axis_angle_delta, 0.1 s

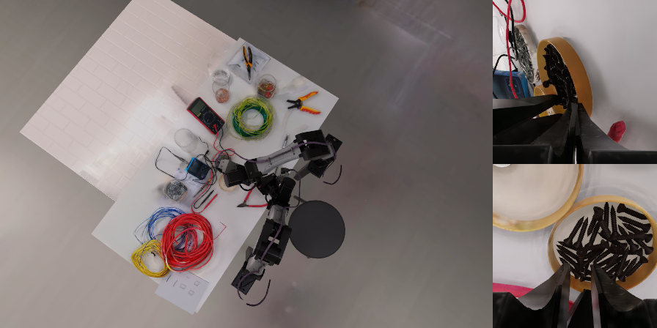R 253 -8 32, 31 7 -95, 26 -97 1, 16. L 212 -29 24, 80 -31 -51, -52 6 -85, 0. Camera 146 136 1351, 10 -15 -98, -83 -56 0

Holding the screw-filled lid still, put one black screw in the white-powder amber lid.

right position: 0.0 0.1 -0.9; rotation: -0.69 0.24 0.68 0.8; gripper: 1.5
left position: -0.4 0.6 -1.4; rotation: 0.67 0.66 -0.34 2.9
